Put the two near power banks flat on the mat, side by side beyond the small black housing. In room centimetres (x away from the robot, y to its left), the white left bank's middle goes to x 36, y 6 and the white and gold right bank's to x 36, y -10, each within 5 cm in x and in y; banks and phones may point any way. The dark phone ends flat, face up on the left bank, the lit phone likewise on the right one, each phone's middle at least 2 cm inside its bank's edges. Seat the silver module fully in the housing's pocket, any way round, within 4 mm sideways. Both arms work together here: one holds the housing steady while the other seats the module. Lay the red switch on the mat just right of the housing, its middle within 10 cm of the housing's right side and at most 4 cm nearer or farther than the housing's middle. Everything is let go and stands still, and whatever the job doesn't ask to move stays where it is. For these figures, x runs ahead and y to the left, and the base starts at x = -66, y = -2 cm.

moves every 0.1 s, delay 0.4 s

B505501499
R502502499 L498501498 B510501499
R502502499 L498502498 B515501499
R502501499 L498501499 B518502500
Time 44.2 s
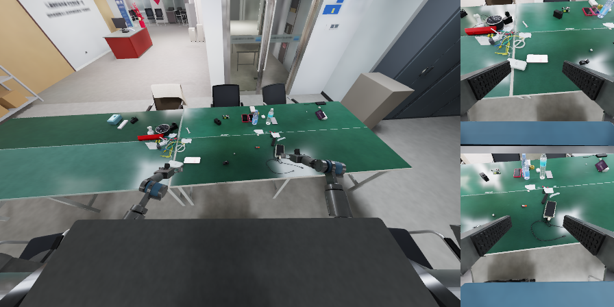C552 R602689394501569572600501497092e604639252 L400703378499568573600501501093e397642234 E500552

L498501499 B519502500
L499501499 B519502500
B519502500
B519503500
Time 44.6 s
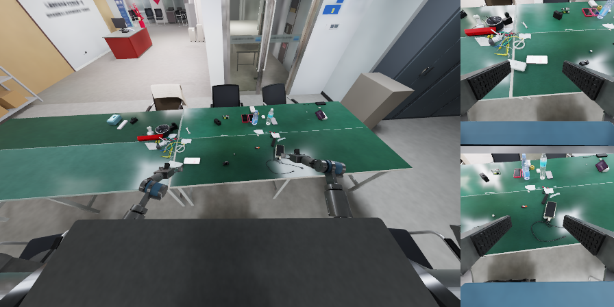C552 R606685395502569572600501497092e607635253 L404699381499568574600501500093e400638236 E500552

B519503500
B519503500
B520503500
B520502500
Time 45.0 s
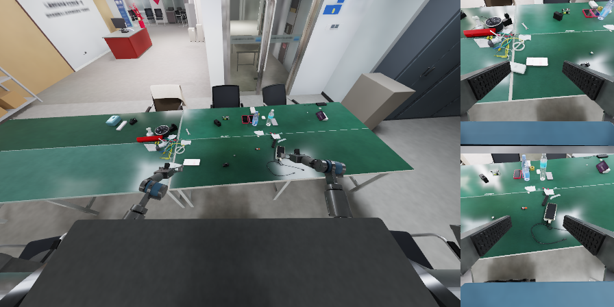C552 R603688394502569572600501497092e604638251 L401702379499568574600501500093e397641234 E500552

B520502500
B519502500
B519503500
B519503500
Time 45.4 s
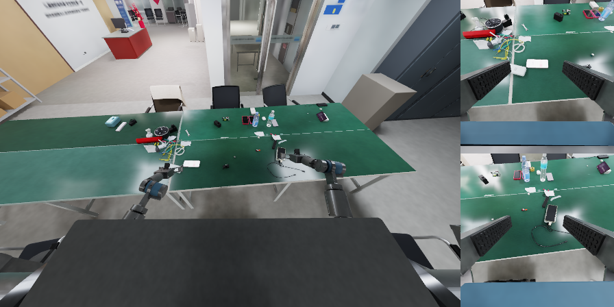C552 R598688397500569572600501499092e602638254 L396701378498568574600501502093e395641233 E500552

B519503500
B520503500
B520503500
B520503500
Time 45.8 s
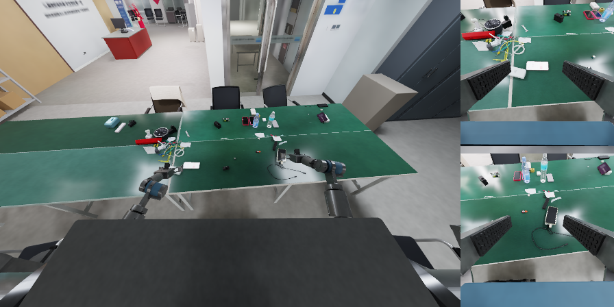C552 R606690398502569572600501497092e607640255 L403704382499568574600501501093e400643238 E500552

B519503500
B519502500
B519502500
B519502500
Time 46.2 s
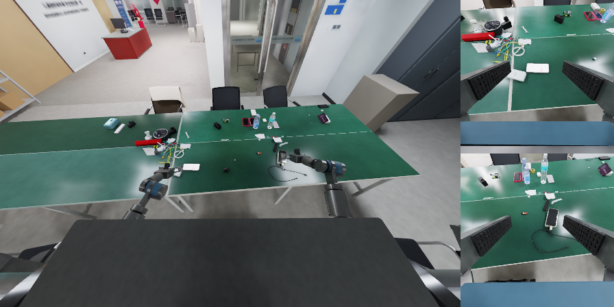C552 R602686395502569572600501497092e604636253 L400700380499568574600501501093e397639235 E500552

B519503500
B519503500
B520503500
B520503500
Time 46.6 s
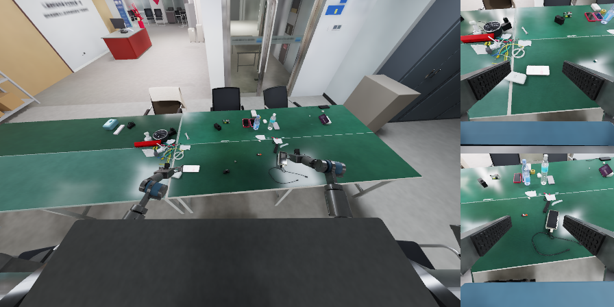C552 R605687399501569572600501498092e608637256 L402700381498568574600501502093e401639236 E500552

B520502500
B520502500
B519502500
B519503500
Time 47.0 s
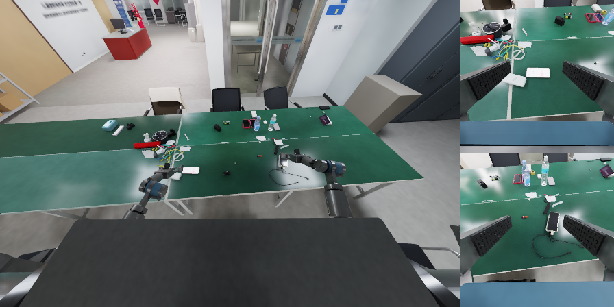C552 R605688397501569572600501497092e607638255 L402701381499568574600501501093e399641237 E500552

B519503500
B519503500
B519503500
B519503500
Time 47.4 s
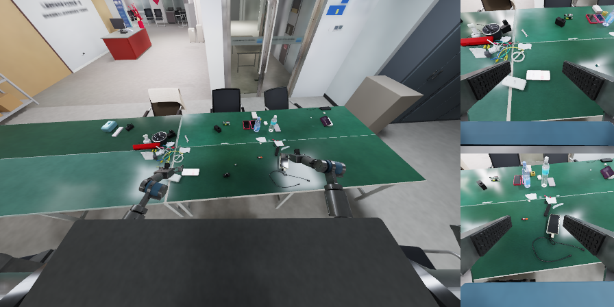C552 R604692397502569572600501497092e605642254 L401706382499568574600501500093e398645237 E500552

B519503500
B520502500
B520502500
B520502500
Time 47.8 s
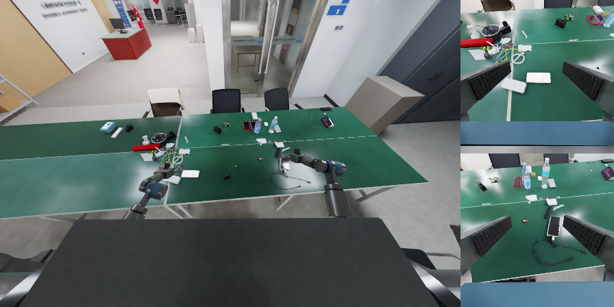C552 R603687396501569572600501497092e605637253 L401701379498568574600501501093e398640234 E500552

B520503500
B519503500
B519503500
B519503500
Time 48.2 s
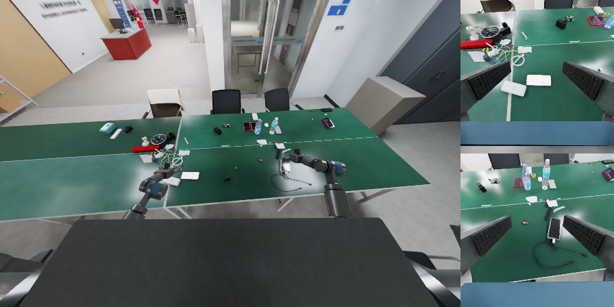C552 R604691395502569572600501497092e605641253 L401704380499568574600501500093e398644235 E500552

B519503500
B519502500
B519502500
B520502500
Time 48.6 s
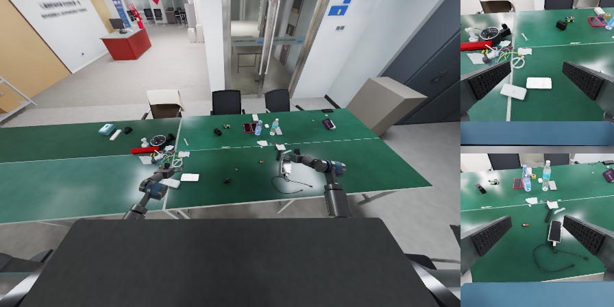C552 R605687397501569572600501498092e608637254 L403701380498568574600501502093e401640235 E500552

B520503500
B520503500
B519503500
B519503500
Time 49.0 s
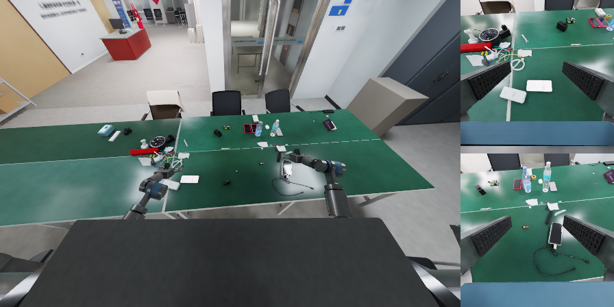C552 R602689397500569572600501499092e606639255 L400703377497568574600501503093e400642232 E500552

B519502500
B519502500
B520502500
B520503500
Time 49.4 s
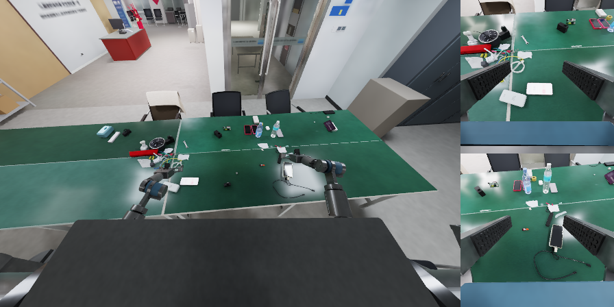C552 R606688395503569572600501495092e605638253 L403702383500568574600501499093e397641238 E500552

B520503500
B519503500
B519503500
B519503500
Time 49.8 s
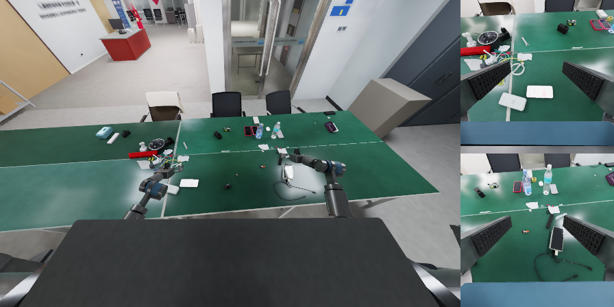C552 R604687398502569572600501497092e605637256 L401701383499568574600501500093e398640239 E500552

B519503500
B520503500
B520502500
B520502500
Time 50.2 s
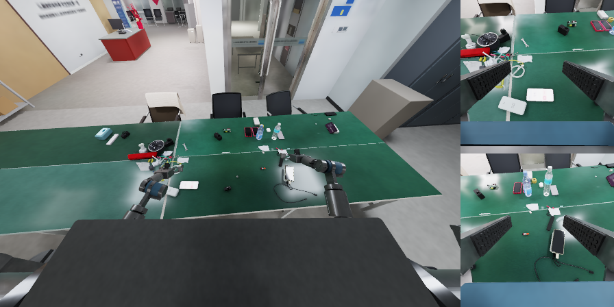C551 R607684397502569572600501496092e607634255 L405698384499568574600501500093e400637239 E500552

B519502500
B519503500
B519503500
B519503500
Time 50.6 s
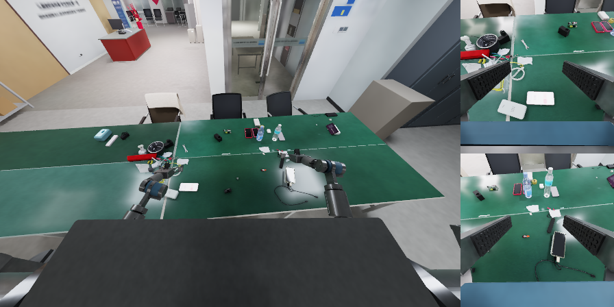C552 R601689392501569572600501497092e603639250 L399702377499568574600501501093e396642232 E500552

B520503500
B520502500
B520502500
B519502500
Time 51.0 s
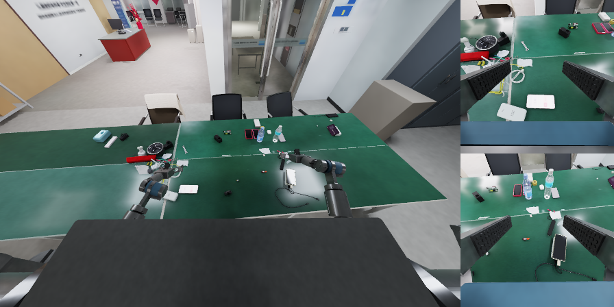C552 R607686394502569572600501497092e608636252 L404700379499568574600501500093e401639234 E500552

B519503500
B519503500
B519503500
B520503500
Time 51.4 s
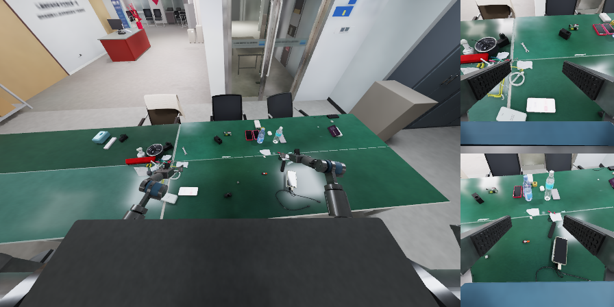C552 R602683398501569572600501498092e605633256 L399697380498568574600501502093e398636235 E500552

B519503500
B519503500
B519502500
B519502500
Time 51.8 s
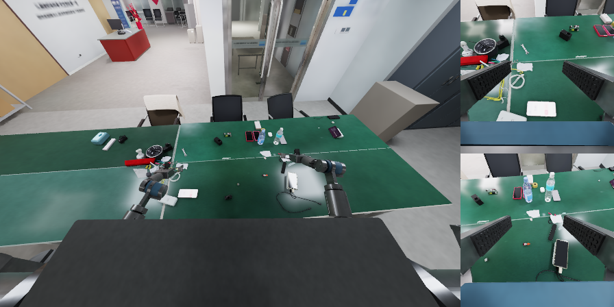C552 R602685399501569572600501497092e604635256 L400699383499568574600501501093e397638238 E500552

B520502500
B520503500
B520503500
B520503500
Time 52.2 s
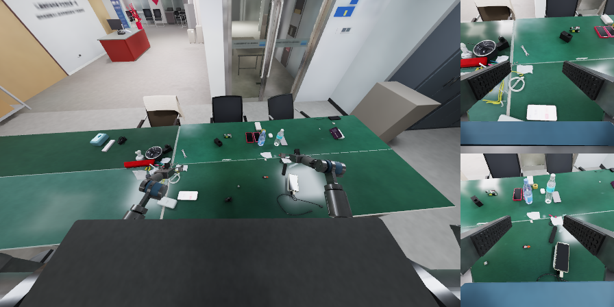C552 R603685396503569572600501495092e602635254 L400698384500568574600501499093e394638239 E500552

B519503500
B519503500
B519502500
B519502500
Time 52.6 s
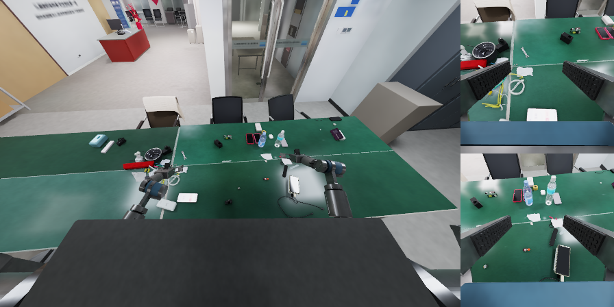C552 R605686398501569572600501497092e606636255 L402699381499568574600501501093e399639237 E500552

B519502500
B519503500
B520503500
B520503500
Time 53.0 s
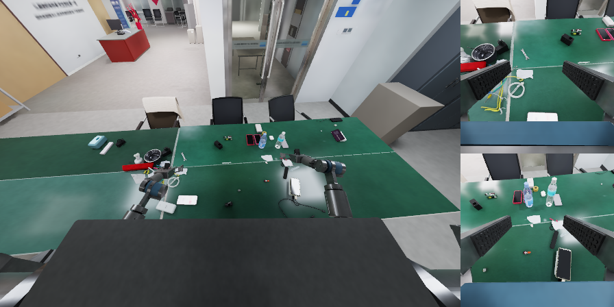C552 R603685398502569572600501497092e604635256 L401698383499568574600501500093e397638238 E500552

B520503500
B520503500
B519502500
B519502500
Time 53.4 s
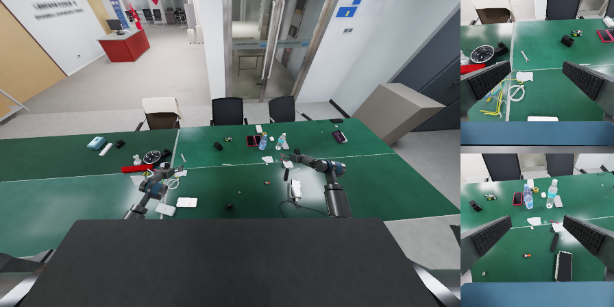C552 R601687398502569572600501497092e601637255 L398701383499568574600501500093e394640238 E500552

B519502500
B519503500
B519503500
B519503500
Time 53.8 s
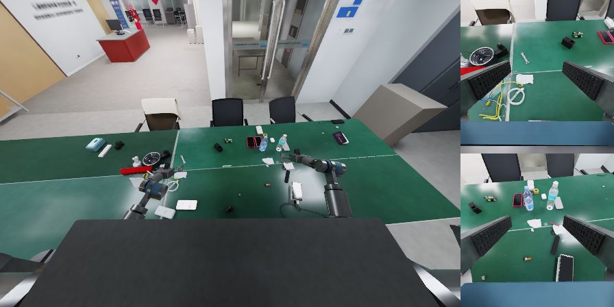C552 R602688397501569572600501497092e604638254 L400702380498568574600501501093e397641235 E500552

B519503500
B515502500
B510502500
B505501500
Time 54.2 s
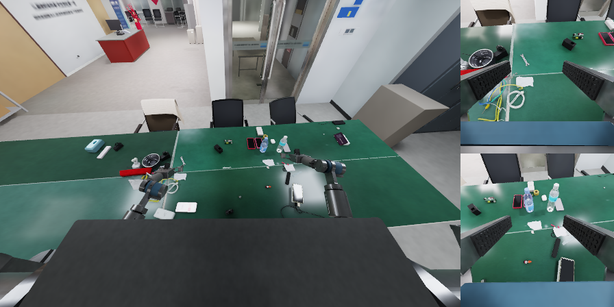C552 R600690396501569572600501498092e603640253 L398704378498568574600501502093e396643233 E500552

hold
hold
hold
R500507500e500507500 L500507500e500507500
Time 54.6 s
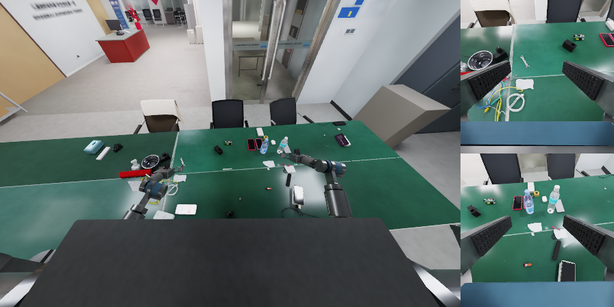C552 R602687395502569572600501497092e603638253 L400701380499568574600501500093e396641235 E500552

R500514500e500514500 L500514500e500514500
R500518500e500518500 L500518500e500518500
R500518500e500518500 L500518500e500518500
R500518500e500518500 L500518500e500518500
R500518501e500517500 L500518500e500517500
R500518500e500517500 L500517500e500517500
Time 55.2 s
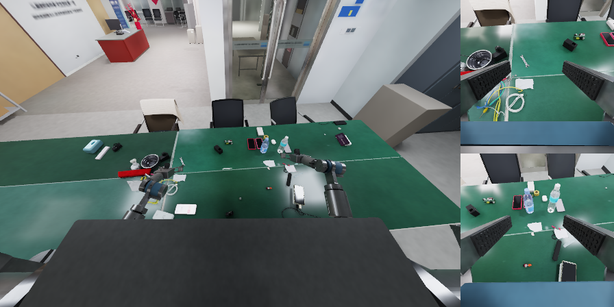C553 R602691393502569572600501496092e602641250 L399705378499568574600501500093e395644233 E500552

R499517500e500518500 L500517500e500518500
R500517500e500518500 L500518500e500518500
R500518500e500518500 L500518500e500518500
R500518500e500518500 L500517500e500518500
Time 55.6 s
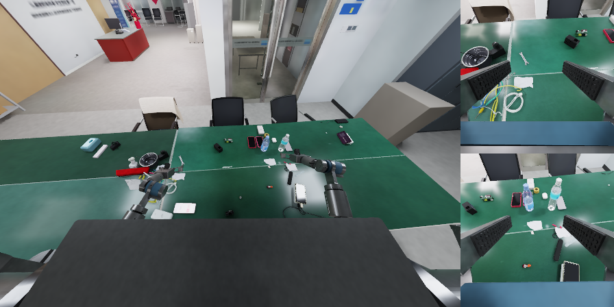C553 R606695394501569572600501498092e609645252 L404709377498568573600501502093e402648232 E500552

R500518500e500518500 L500518500e500517500
R500518500e500517500 L500518500e500517500
R500518500e500518500 L500517500e500518500
R500518500e500518500 L500518500e500518500
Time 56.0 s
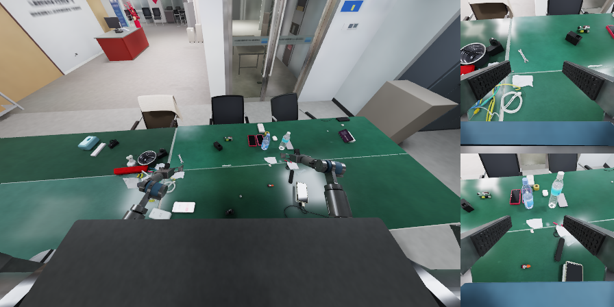C551 R601688396502569572600501497092e602638254 L398702381499568574600501500093e395641236 E500552

R500518500e500518500 L500518500e500518500
R500518500e500518500 L500518500e500517500
R500517500e500517500 L500518500e500517500
R500518500e500518500 L500517500e500517500
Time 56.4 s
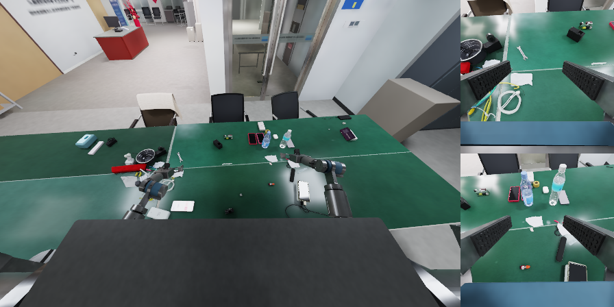C552 R601686395502569572600501496092e602636252 L399700380499568574600501500093e395639236 E500552

R500518500e500518500 L500517500e500518500
R500518500e500518500 L500518500e500518500
R500518500e500518500 L500518500e500518500
R500518500e500518500 L500518500e500518500
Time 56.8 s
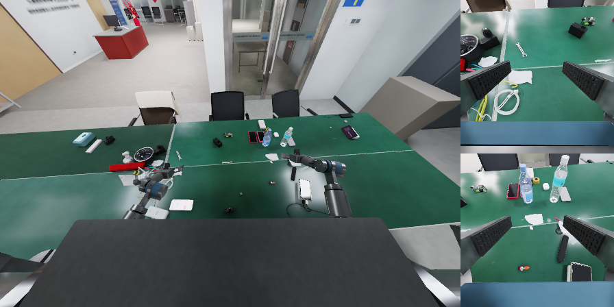C553 R608692393501569572600501498092e611642251 L406705376498568574600501502093e404645231 E500552

R500518499e500518500 L500518500e500517500
R499517500e500517500 L500517500e500517500
R500517500e500517500 L500517500e500517500
R500518500e500518500 L500518500e500518500
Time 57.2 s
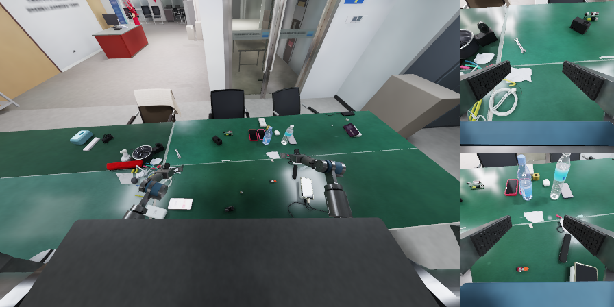C551 R603687397501569572600501498092e606637254 L401701379498568574600501502093e399640234 E500552

R500518500e500518500 L500518501e500518501
R500518500e500518500 L500518500e500518500
R500512500e500512500 L500511500e500512500
R500506500e500506500 L500506500e500506500
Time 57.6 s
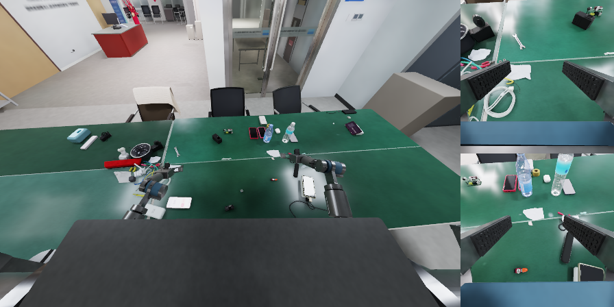C553 R604689396501569572600501498092e607639253 L402703378498568574600501502093e400642234 E500552

R500503500e500503500 L500503500e500503500
R500503500e500504500 L500502500e500504500
R500502500e500505500 L500502500e499505500
R500502500e500506500 L500503500e499506500
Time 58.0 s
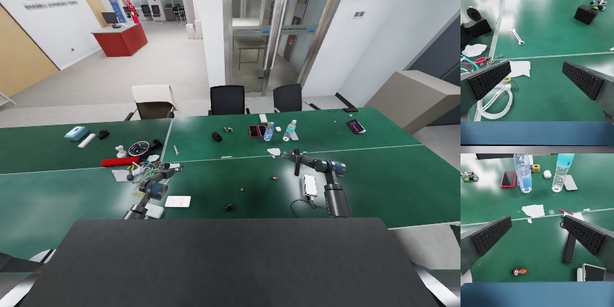C552 R603687399501569572600501497092e605637256 L401701382499568573600501501093e398640237 E500552

R500504500e500505500 L500504500e500505500
R500503500e500504500 L500503500e500504500
R500503500e500504500 L500503500e500504500
R500503500e501505500 L500503500e500505500
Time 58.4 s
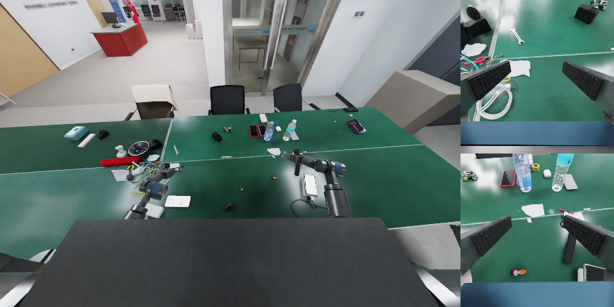C552 R603688399501569572600501497092e605637256 L400702382498568574600501501093e398640237 E500552

R500502500e501506500 L500502500e500506500
R500503500e500505500 L500503500e500505500
R500503500e500504500 L500503500e500504500
R500503500e500505500 L500502500e500505500
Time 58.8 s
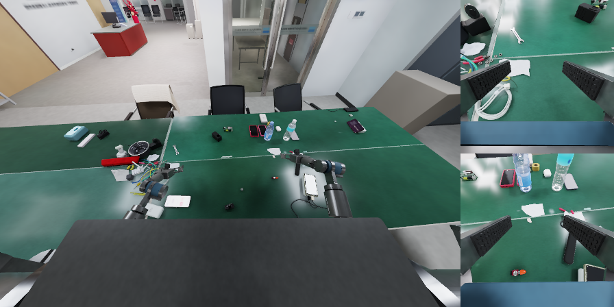C552 R603688399501569572600501497092e605637256 L400702382498568573600501501093e398640237 E500552

R500503500e500506500 L500502500e499506500
R501504499e500504500 L500504500e500504500
R500503500e500503500 L500503500e500503500
R500503500e500504500 L500503500e500504500
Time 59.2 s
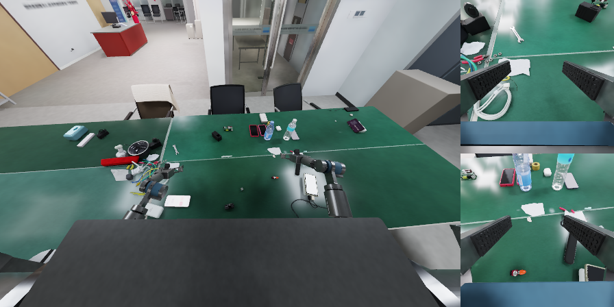C553 R601691392501569572600501497092e603640249 L398704376498568574600501501093e396643231 E500552

R500502500e501505500 L500502500e500505500
R500503500e501506500 L500503500e499506500
R500503500e500504500 L500503500e500504500
Re500501500 Le500501500
